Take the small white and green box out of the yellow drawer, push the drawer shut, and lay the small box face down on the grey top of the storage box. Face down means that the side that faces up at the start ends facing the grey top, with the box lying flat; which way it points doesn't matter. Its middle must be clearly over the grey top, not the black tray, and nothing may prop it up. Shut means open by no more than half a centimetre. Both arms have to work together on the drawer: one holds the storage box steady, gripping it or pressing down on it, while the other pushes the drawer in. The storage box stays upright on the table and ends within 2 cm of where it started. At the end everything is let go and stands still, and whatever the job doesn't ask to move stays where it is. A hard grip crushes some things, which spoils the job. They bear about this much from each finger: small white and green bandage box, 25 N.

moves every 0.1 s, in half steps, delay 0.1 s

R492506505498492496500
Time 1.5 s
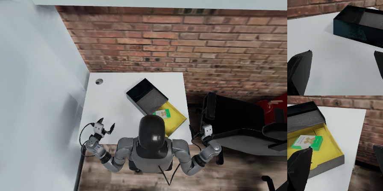C562 R577734323465529589593505535080e563740258 L440736328539526589592497461080e455745262

R485510511497484492500
R479514517495478486500
R477516519493476486500e529478492
R475518520493476486500e533474490
R481512515495482492500
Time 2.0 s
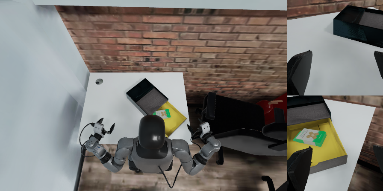C562 R574737326457536583589500546080e566739259 L440736328539526589592497461080e455745262

R479510515499480492500
R479512515497480490500
R477516519495476486500
R483512515495482488500e528478502
R483512513495480488500e530474504
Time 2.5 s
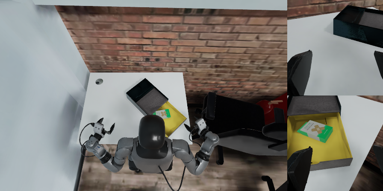C562 R570740329448542574580495559080e571735259 L440736328539526589592497461080e455745262

R479512515495478490500
R475514518495476490500
R483510515497482490500
R485512513497482488500
R483514515497480488500
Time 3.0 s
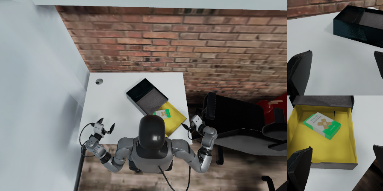C562 R566743332441550564571492570080e576732262 L440736328539526589592497461080e455745262

R479514519495476486500e530476526
R485512515495482488500e527476520
R485512515495482490500
R479510519497480492500
R479510521497478488500
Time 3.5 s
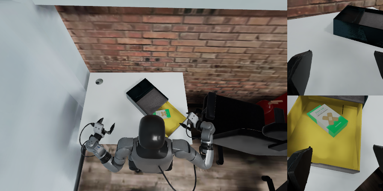C562 R562747335437558552557490581080e581728268 L440736328539526589592497461080e455745262

R485510513497484488500
R487512513497482488500
R485512517495480488500
R483512521495476486500e519474545
R487512515495482488500e516476533
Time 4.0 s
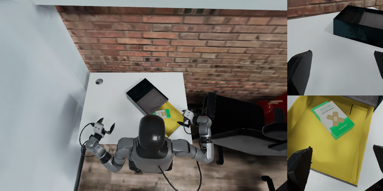C562 R557750339435565539543489590080e584726276 L440736328539526589592497461080e455745262

R487512513497482488500
R481508519497480492500
R480510523497478488500
R489510517497484488500
R489512513495482488500
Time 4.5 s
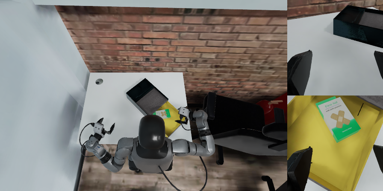C562 R553753342436572527528490595080e586723285 L440736328539526589592497461080e455745262

R489510517497480486500e501480544
R484510523497478484500e499478550
R489510515497484488500
R487510515497484490500
R491508517497484490500
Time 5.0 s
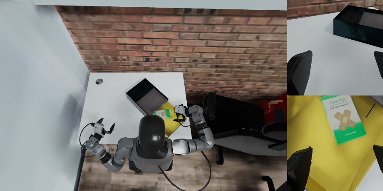C562 R550756345440579514513492599080e586721293 L440736328539526589592497461080e455745262

R489506521499482490500
R491506517499486490500e494484536
R491504517499486490500e494480532
R491502515499488492500
R489500515500490496500
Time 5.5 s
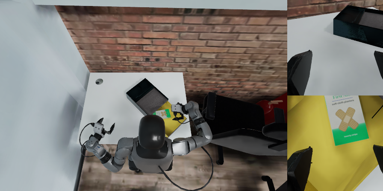C562 R547759347446584504500496600080e584719301 L440736328539526589592497461080e455745262

R491498515500490496500
R493494518502490496500
R493494518502492496500e494482524
R495494518502492496500e497478522
R493494516502492496500
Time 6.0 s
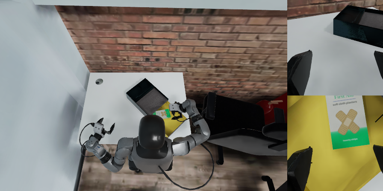C562 R546761348449586497492499600080e582719305 L440736328539526589592497461080e455745262

R489494515502492498500
R489490513504494500500
R493490518504494498500
R495490518504494496500
R493490522504492496500e490482523
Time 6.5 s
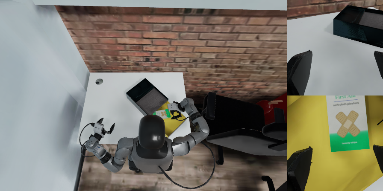C562 R544762349451587493487500599080e580717308 L440736328539526589592497461080e455745262

R493492520504492496500e490478523
R491492517502492496500
R493492514
R493488514
R495486514
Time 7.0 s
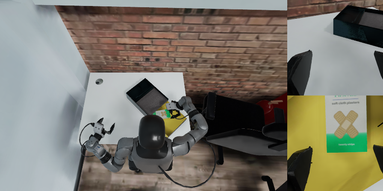C562 R543763350455589490482502598080e579715312 L440736328539526589592497461080e455745262

R495484516506500502500
R495482516506500502500
R495486512
R495490508
R498494504
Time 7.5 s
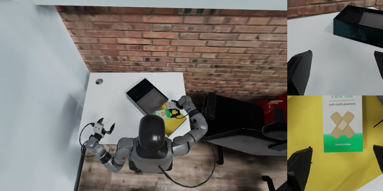C562 R543762352455589491482501598080e578715312 L440736328539526589592497461080e455745262

R498496502
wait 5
R494506500
R490514499
R486520497
R488524495500498498500
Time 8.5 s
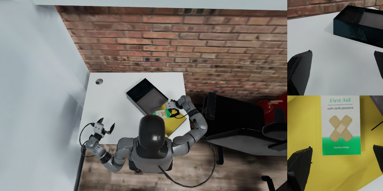C562 R541762352453588492482500598080e578715313 L440736328539526589592497461080e455745262

R490524493
R494524494
R496524494e496498506
R498524494e498496506
R498522494496498498500
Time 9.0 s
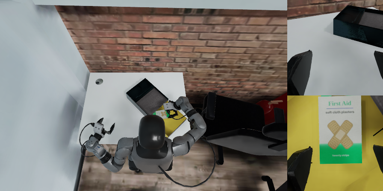C562 R539765352454588492481499598080e577716313 L440736328539526589592497461080e455745262

R498518496
R496516498
R494514496
R496514496
R500512496
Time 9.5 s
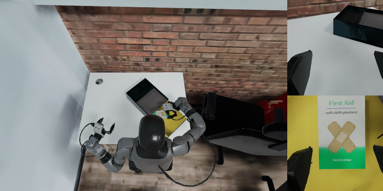C562 R538768351454588491480500598080e576716314 L440736328539526589592497461080e455745262

R500516496
R500518496
R500520496
R502522494
R502522494
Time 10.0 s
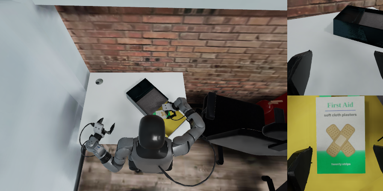C562 R537769352453588491481500598080e575717314 L440736328539526589592497461080e455745262

R502520494
R504516494498498498494
R504514494498498498494
R504512494498498498488
R504512494498500498488
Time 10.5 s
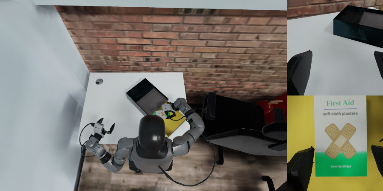C562 R537771352453588491480500598073e575718314 L440736328539526589592497461080e455745262

R504510494498500498488
R504510494498500498488
R504508494500500498488
R504508496500500498492
R504508494498500498493
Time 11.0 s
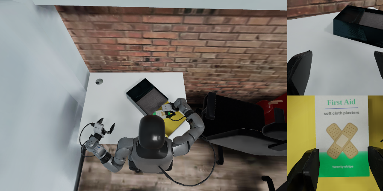C562 R537771351453588491480500598058e575718314 L440736328539526589592497461080e455745262

R504508496498500498494
R504506496498500498494
R504506496498500498504
R504508496
R504508496
R504506496
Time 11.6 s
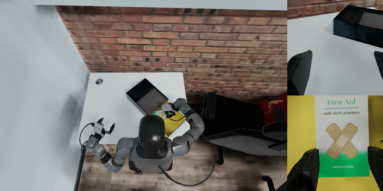C562 R537771351453588491479499598058e575718314 L440736328539526589592497461080e455745262

R504506496
R504506496
R504506496
R504506496
R511498489498496498500 L508498505500504498500
R515490483498488498500 L513496509500506494500
R517486481498486498500 L517496511501508492500
R515480483500486502500 L517496509502508494500e491488487
R513476483500488504500 L517496509502508494500e489486483
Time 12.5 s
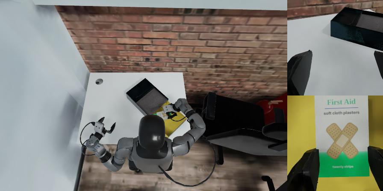C562 R539770349455588488474501597058e576717313 L442736329542524588591494458080e454745262

R515472483500490504500 L519494509502508494500
R511468485499492508500 L517492511502508494500
R511466485499492508500 L517494509500508494500
R505474490501494508500 L514496507500506496500
R498470496501498510500 L514496507500506494500
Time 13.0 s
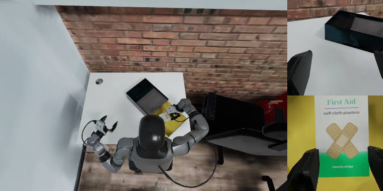C562 R543766345455588483467501595058e580714311 L445735331547521585588491454080e453743261

R494464500499500512500e508474501 L513496509502506494500e492492495
R496456502497504512500e508470501 L517494511502508494500e490492497
R494458502495504512500 L517494509502508494500
R492460499495504514500 L517494511502508494500
R494456502497504514500 L517494511500508494500
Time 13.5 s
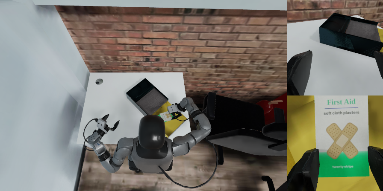C562 R543760344450585482468501595058e581711310 L449734333552519583585488449080e451743261

R496460506499504512500 L513496509500506494500
R489458509499504516500 L515496509501508492500
R485458511497506518500 L519494511503508492500
R485454513497508522500e502480504 L523494514501510490500
R483452511496508524500e502480504 L525494514501512490500
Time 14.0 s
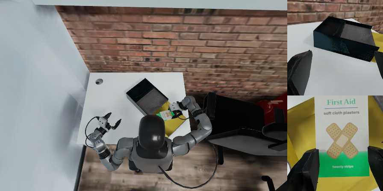C562 R542754344443580480470502595058e582709310 L452734335557515581582484445080e450743264

R488464507497508520500 L521494511501510492500
R486472507495508520500 L521494511501510490500
R481474513495510522500 L525494514503510490500
R477472515492510526500 L529492518503514488500
R479474515494510524500 L525494516503512490500
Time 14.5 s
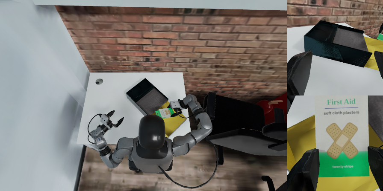C562 R540749345434572480474503597058e581708310 L456732338563511577577480439080e450745267

R479474513494510524500 L525494516501512488500
R479474513494510526500 L527494516501512488500
R477472515492510528500 L531492516501514488500
R479474515494508526500e493498508 L527494514501512490500
R481474515494510526500e495496508 L527492514501512490500
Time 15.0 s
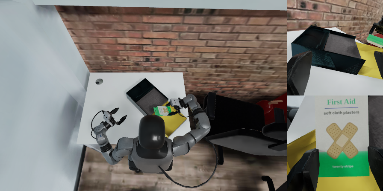C562 R535746347421558481480505598058e580710312 L463731342571504571569475432080e450746273

R479474513494510526500 L529492516503512490500
R479474515494512526500 L531492518503514488500
R479476515494508524500 L527492514503514490500
R481476515494508524500 L527492514503512488500
R481472517494510526500 L529492516503514488500
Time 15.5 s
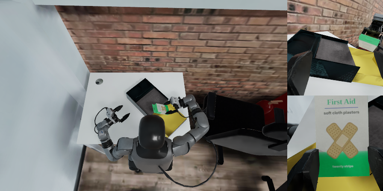C562 R531743349412545483485508598058e579711313 L468730345577497564561471426080e450747278

R479470515494512528500 L533490518503514488500
R481472515494510526500 L527492516503512490500
R481472515494510526500 L527492514503512490500
R481470517494510526500 L529490516503514488500
R481470517492512528500 L533488518503514486500
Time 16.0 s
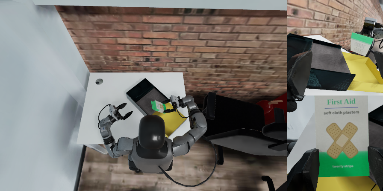C562 R527740351406530486489511599058e577714314 L474728348581491557552467421080e451748283

R483472515494510524500 L529490514503512488500
R483472515494510524500 L529492514503512490500
R483472515494510526500 L529490516505514490500
R481470517492510528500 L533488518505514488500
R483472515494510524500 L529490516505512490500
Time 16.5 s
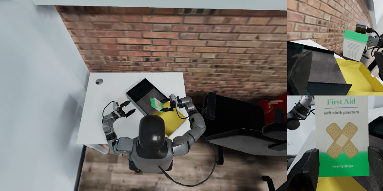C562 R523737353401514491493516598058e576718314 L480727352585483550542464417080e453749288

R485472517494510524500 L529490514505512490500
R483472515494510526500 L531490516505514490500
R479470515494510528500 L533488516505516488500
R485472515494510524500 L529490514505514490500
R485470513494510524500 L529490514505514490500
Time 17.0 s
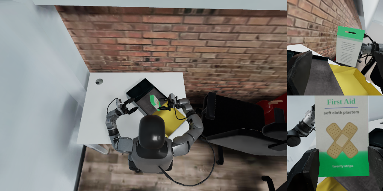C562 R519735355400499497497521598058e574721314 L485726355587475542532462413080e456749294

R483468513494508526500 L533488516505514490500
R481468513494508528500 L535486516505514488500
R483470513494508526500 L531486514505514490500
R489474515494510524500 L529488512507512490500
R489474513495508522500 L527488512507512492500
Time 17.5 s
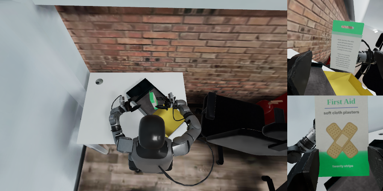C562 R515731357401484503499526597058e572724313 L491725359588468535521461410080e459749299

R487474511497508522500 L527488510507512492500
R489474511497508520500 L525486510505512492500
R491476509497506518500 L526486508505510492500
R493476508499504516500 L522486507506508494500
R493478508499504516500 L522488505506508496500
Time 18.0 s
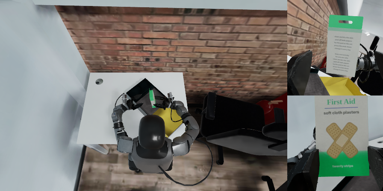C562 R512729359404473509500530595058e570727313 L495724361588462530514461409080e461748303

R491478507497506516500 L520486505506508496500
R493480508497506516500 L520486503506510496500
R493480508497506516500 L520486503506508494500
R491478507499504516500 L520486503506508496500
R493478508499504516500 L520486505506508496500e499492514
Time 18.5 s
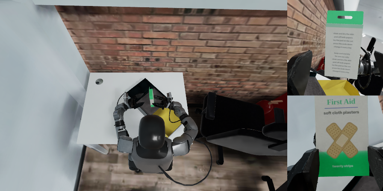C562 R510728360407466513501533595058e568729313 L497723363588459526509461408080e462748305

R494480506497504514500 L520486505506508496500e495490516
R498484506497504512500 L516484501506508494500
R498484506499504512500 L516482501506506494500
R496482506499504512500 L514482503506506496500
R496482506499504512500 L516480503506508496500
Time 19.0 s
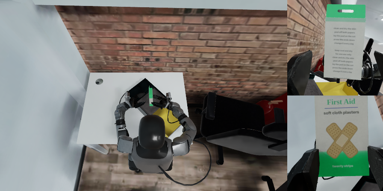C562 R509726361409460515501535594058e567730313 L499724364587458524506461408080e462747306

R496482506497504512500 L518480503506508494500
R494480504499502514500 L518482503506508494500
R496482504499502512500 L516484501506506494500
R500486504501502508500 L514484499506506498500
R504490504 L512484499508504499500
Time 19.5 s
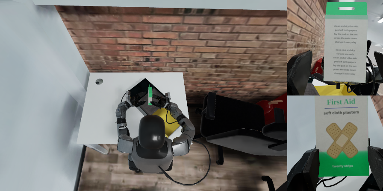C562 R507725361412456518501536593058e565732313 L500723365587455522503461408080e463746308

R502490502 L510486499508504501500
R502488500 L508486499506504500500
R500488500 L510486497506504500500
R500490500 L506488496
R500494500 L504492498
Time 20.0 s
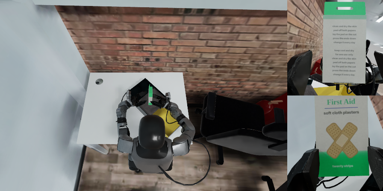C562 R507724362413455518501536593058e565732313 L501722365587454519501463407080e463746309

L504494498
hold
hold
hold
hold
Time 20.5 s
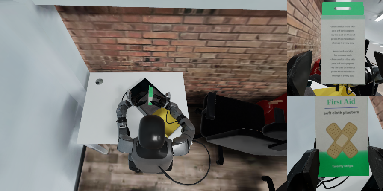C562 R507724362413454518501536593058e565732313 L502721365587454518501464407080e464745309

L510494503
L520490503
L526486504
L526484504
L528484504
L522488501502500500500
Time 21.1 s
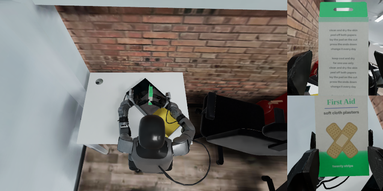C562 R507724362413454518501536593058e565732313 L506718365587454518501464407080e466745310

L516494501
L510496503
L506496502500500500494
L502498502500500500494
L502500500500500500488
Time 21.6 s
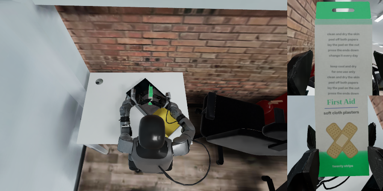C562 R507724362413454518501536593058e565732313 L509717365587454518500464407077e467745311

L502500500500500500488
L502500500500500500488
L500500500500500500488
L500500500500500500488
L500500500500500500494
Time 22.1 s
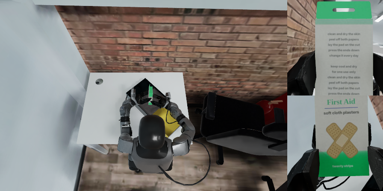C562 R507724362413454518501536593058e565732313 L509717366587454518500464407064e467745311

L500498500500500500494
R500500500500500500523 L500500500500500500494
R500500500500500500523 L500500500500500500504
R500500500500500500515
hold
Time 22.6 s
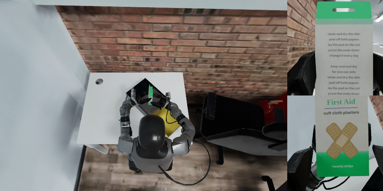C562 R507724362413454518501536593079e565732313 L509717366587454518500464407064e467745311

hold
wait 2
R510506499
R520512497
R530518496
R536522496
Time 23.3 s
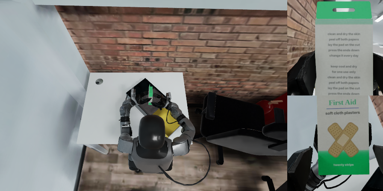C562 R509724361413453517500535594079e566732312 L509717366587454518500464407064e467745311

R524514498
R524514498 L500500500502500502500
R526516494498502496500 L500502500500500504500
R534522494498502494500 L502504500500498506500
R535520492498502494500 L500506502499498508500
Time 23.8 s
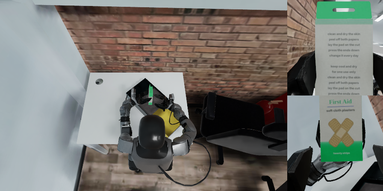C562 R514727360413454518501535594079e567732311 L509717366587454518501464407064e467745311

R531520492 L500508502499498508500
R533522492498502496500 L500510502497500508500
R533522492498502496500 L500508502497500508500
R530518494 L500508502497500508500
R530518494499502492500 L500508502499498510500
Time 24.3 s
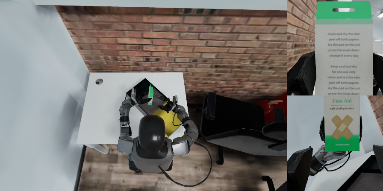C562 R520730358412457518502535594079e570731309 L509718366589459519503464407064e466745311

R531518492499504486500 L500510502499498514500
R533522488499504484500 L500510502499498516500
R529522484499504482500 L502512502497498516500
R527522484501502482500 L502512504499498516500
R527520484501502482500 L500512504499498516500
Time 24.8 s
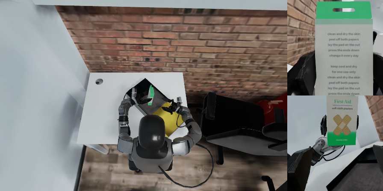C562 R527733357409464521508534594079e574730306 L510720366592467520507464407064e464744312

R525522486499502484494 L500512504499498516500
R529524484499504482494 L500512504497498516500
R529524484499504482488 L500512504497498518500
R531522484499504480490 L500514504497498518500
R529522484499504482494 L500514504499498518500
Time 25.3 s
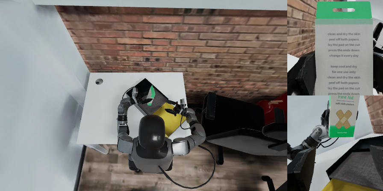C562 R533736354406474523514532594068e578727302 L510722366596479521512464407064e462743313

R527520486499504484500 L500512504499498514500
R525522486499504484488 L498512504499496516500
R529520486501504482494 L498512504497496516500
R533522486501504480488 L498512506497496518500
R533522486499504480492 L498512506497498518500
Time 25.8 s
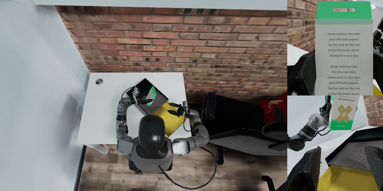C562 R538739351404484525519530594056e582725299 L511725367597490522517465408064e460742313

R533522484499504480494 L496514506499496518500
R529520486499504484500e509496481 L496512506499496514500
R529520486501504484494e507498482 L498510506499496514500
R531520488499504484494 L496512506497496516500
R535522486499504480488 L496512506497496518500
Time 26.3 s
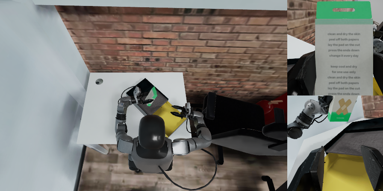C562 R543742348404494526524526593046e584723296 L511727367597501522522467408064e459740315

R539522484499506480488 L496514506499496518500
R539522484499506480492 L495512508499496518500
R533520486499504482500 L493512508499496514500
R531520486499504482488 L493510508497496514500
R535522484499504482494 L493512508497496516500
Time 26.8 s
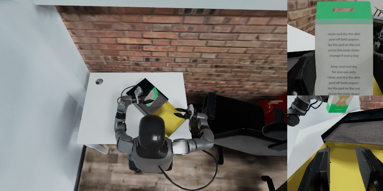C562 R549745346404505529529522593030e586720293 L511730367596513523526469409064e458738316

R539524484499506480489 L493512508499494518500
R539522484499506480492 L493514508499494518500
R539522482499506478494 L493512508499494516500
R535520486499506482500 L493510508499496514500
R535520486499506482494 L493510508499496514500
